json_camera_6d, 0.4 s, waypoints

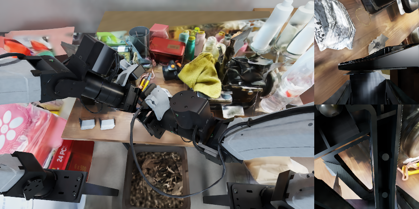R -43 17 475, -76 -24 61, 56 -72 41, 55. L -37 7 460, 73 32 60, 62 4 -78, 37. Camera 515, -4 -52 -86
{"right": {"position": [-0.043, 0.017, 0.475], "rotation": [-0.343, -0.649, -0.679, 0.558, -0.722, 0.409], "gripper": 0.055}, "left": {"position": [-0.037, 0.007, 0.460], "rotation": [0.275, -0.947, 0.169, 0.620, 0.040, -0.783], "gripper": 0.037}}

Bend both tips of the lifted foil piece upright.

{"right": {"position": [-0.043, 0.017, 0.473], "rotation": [-0.346, -0.646, -0.680, 0.553, -0.726, 0.409], "gripper": 0.057}, "left": {"position": [-0.036, 0.006, 0.460], "rotation": [0.275, -0.947, 0.168, 0.619, 0.041, -0.784], "gripper": 0.033}}
